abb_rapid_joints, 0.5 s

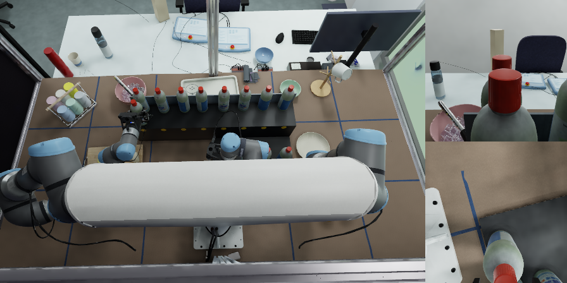R joints 16 -47 123 -122 101 4, 249 -56 231, -1 0 -100, 96 -27 -1, 58. L joints -32 -86 -117 -139 -48 -60, 551 401 302, 94 -1 -34, -1 -100 0, 57. Camera -149 16 1496, 39 0 -92, -3 -100 -1
T_ROB_R: MoveAbsJ [16.2,-47.1,122.9,-122.0,100.5,4.3], vmax, fine, tool0;
T_ROB_R: g_MoveTo 57.7;
T_ROB_L: MoveAbsJ [-32.4,-85.8,-117.5,-138.7,-47.6,-59.7], vmax, fine, tool0;
T_ROB_L: g_MoveTo 57.2;

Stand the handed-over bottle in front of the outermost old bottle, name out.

T_ROB_R: MoveAbsJ [15.8,-48.2,121.0,-118.9,100.3,4.6], vmax, fine, tool0;
T_ROB_R: g_MoveTo 58.1;
T_ROB_L: MoveAbsJ [-32.2,-85.9,-117.0,-139.1,-47.5,-59.8], vmax, fine, tool0;
T_ROB_L: g_MoveTo 17.5;
